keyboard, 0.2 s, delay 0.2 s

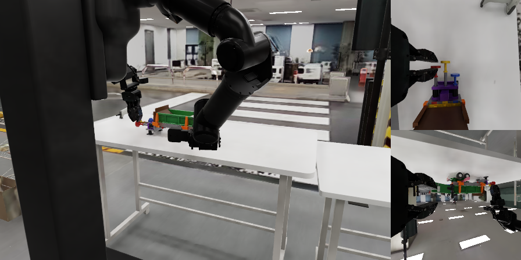R 39 278 1103, 4 -1 100, 2 -100 -1, 41. L -309 340 1416, 9 98 15, 89 -1 -47, 20. Camera 412, 0 27 96, 100 0 0

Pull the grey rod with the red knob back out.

L> d1 r7 w2 x1
